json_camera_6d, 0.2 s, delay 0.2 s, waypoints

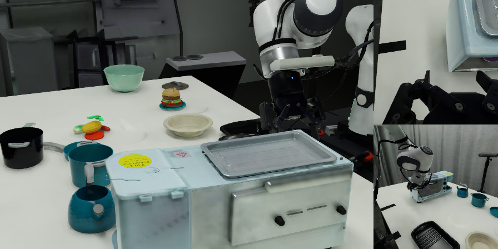R 252 45 1058, 17 96 -21, -96 11 -27, 88. Camera 578, 0 -93 -36
{"arm": {"position": [0.252, 0.045, 1.058], "rotation": [0.236, -0.252, -0.939, -0.957, 0.110, -0.270], "gripper": 0.088}}

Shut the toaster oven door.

{"arm": {"position": [0.250, 0.053, 1.035], "rotation": [0.249, -0.252, -0.935, -0.954, 0.104, -0.282], "gripper": 0.088}}
